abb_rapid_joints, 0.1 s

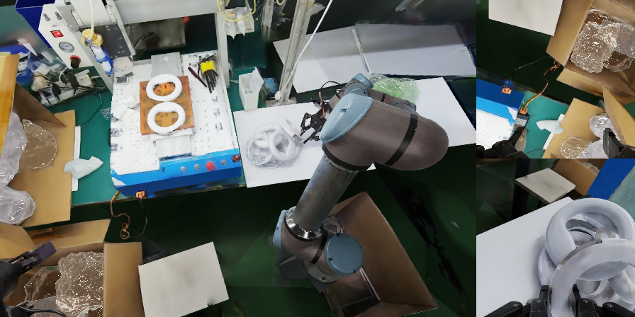R joints 34 -65 104 -91 -67 1, 429 -519 55, 1 68 -74, 90 31 30, 28. L joints 73 -126 113 -102 -81 -15, 370 373 411, 46 2 -89, -1 100 1, 88. Camera 93 -1 1033, 36 -22 -91, -51 -86 0
T_ROB_R: MoveAbsJ [33.7,-64.8,103.7,-91.1,-67.0,1.2], vmax, fine, tool0;
T_ROB_R: g_MoveTo 27.9;
T_ROB_L: MoveAbsJ [72.9,-126.4,112.8,-101.9,-81.1,-15.0], vmax, fine, tool0;
T_ROB_L: g_MoveTo 87.6;

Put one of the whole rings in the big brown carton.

T_ROB_R: MoveAbsJ [33.7,-66.9,102.4,-87.9,-67.0,1.1], vmax, fine, tool0;
T_ROB_R: g_MoveTo 0.0;
